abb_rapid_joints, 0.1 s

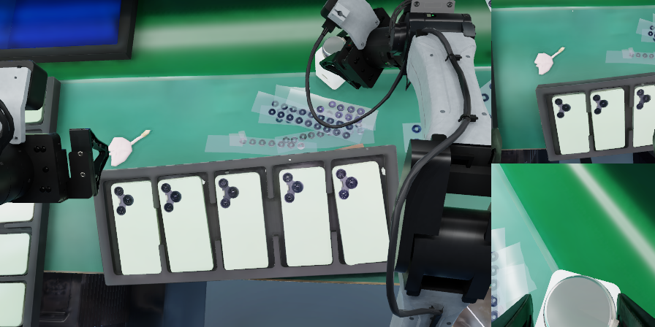R joints -5 127 97 -36 -42 -55, 511 -106 89, 37 63 -68, 86 -51 -1, 54. L joints 13 77 99 -85 7 11, 273 212 317, 46 -1 -89, -1 -100 1, 98. Camera 130 -74 770, 27 15 -95, 3 -99 -15
T_ROB_R: MoveAbsJ [-5.2,126.8,97.3,-36.3,-41.8,-55.4], vmax, fine, tool0;
T_ROB_R: g_MoveTo 54.3;
T_ROB_L: MoveAbsJ [12.7,77.2,98.9,-85.0,6.6,11.4], vmax, fine, tool0;
T_ROB_L: g_MoveTo 98.2;

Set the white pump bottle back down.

T_ROB_R: MoveAbsJ [-5.2,126.8,97.3,-36.2,-41.7,-55.4], vmax, fine, tool0;
T_ROB_R: g_MoveTo 52.0;
